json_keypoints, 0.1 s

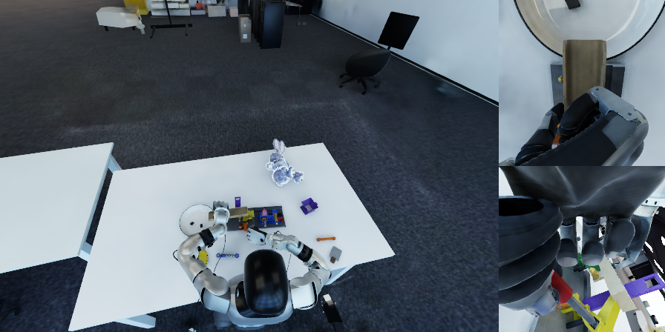R 291 -5 64, 71 2 -71, 7 -100 4, 15, tips 7 -82 133, 7 -110 131, 13 -77 86, 27 -80 86, 39 -82 70. L 372 144 85, -1 -4 -100, 100 6 -2, 42, tips 6 66 136, 2 121 135, 10 78 86, 25 81 82, 38 84 71. Camera -129 50 1011, 66 -4 -75, -4 -100 2
{"right": {"points": [206.4, -7.5, 148.6, 289.9, 13.0, 62.9, 292.4, -22.4, 64.3], "thumb": [7.4, -82.1, 132.7], "index": [6.6, -110.1, 131.1], "middle": [12.9, -76.6, 86.4], "ring": [27.5, -79.5, 86.2], "little": [39.4, -82.3, 70.1]}, "left": {"points": [374.2, 147.8, 205.4, 403.5, 145.4, 84.9, 341.4, 141.8, 86.0], "thumb": [6.1, 66.3, 136.3], "index": [2.0, 121.5, 134.5], "middle": [10.3, 78.0, 85.5], "ring": [24.6, 80.7, 81.6], "little": [38.2, 84.0, 70.9]}}

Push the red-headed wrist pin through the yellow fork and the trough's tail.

{"right": {"points": [212.2, -6.4, 148.4, 296.3, 6.1, 63.2, 297.7, -13.9, 64.0], "thumb": [7.3, -81.9, 132.9], "middle": [12.9, -76.6, 86.3], "ring": [27.5, -79.5, 86.3]}, "left": {"points": [374.1, 147.8, 205.5, 382.3, 144.1, 85.5, 362.3, 143.0, 85.8], "thumb": [6.0, 65.9, 136.4], "index": [2.1, 121.1, 134.5], "middle": [10.2, 78.0, 85.4], "little": [38.2, 84.0, 70.8]}}
